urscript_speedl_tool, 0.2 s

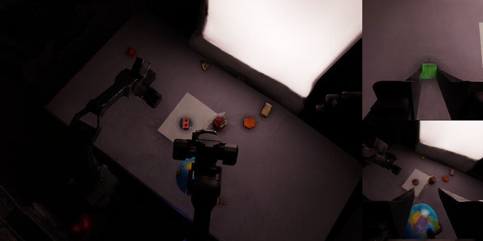R 77 990 230, 7 74 67, 99 0 -10, 50. L -141 1272 510, 21 95 25, 76 0 -65, 23. Camera 1297, 0 96 29, 100 0 0

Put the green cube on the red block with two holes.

speedl(in_tool([0.000, 0.000, 0.000, 0.00, 0.00, 0.00]), a=5) # right
rq_move(107) # right
speedl(in_tool([0.020, -0.002, -0.060, 0.00, 0.00, 0.00]), a=5) # left
rq_move(255) # left
